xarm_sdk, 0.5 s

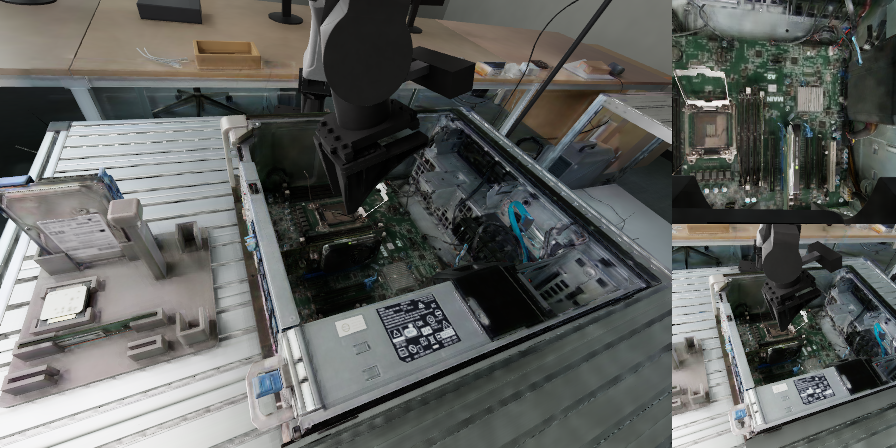R 442 53 170, 4 36 -93, 92 35 17, 44. Camera 705 8 410, -66 11 -74, -1 99 16
arm.set_servo_cartesian([442.0, 53.4, 169.5, 169.4, -18.4, 114.2])
arm.set_gripper_position(510)

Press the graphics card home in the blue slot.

arm.set_servo_cartesian([440.6, 53.3, 167.3, 170.0, -18.6, 114.0])
arm.set_gripper_position(507)
